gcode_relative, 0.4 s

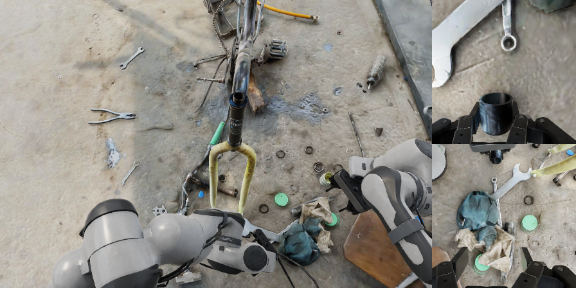R 412 -374 279, -21 28 -94, 80 60 0, 70. L 190 -116 26, 1 0 -100, -74 -68 -1, 43. Camera 163 -11 1253, 37 6 -93, 16 -99 0

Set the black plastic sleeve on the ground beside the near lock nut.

T1 G91 G1 X0.0 Y0.0 Z0.0 A0.0 B0.0 C0.0 S70.2
T2 G91 G1 X0.4 Y-0.4 Z14.2 A-0.1 B-0.1 C0.0 S2.9
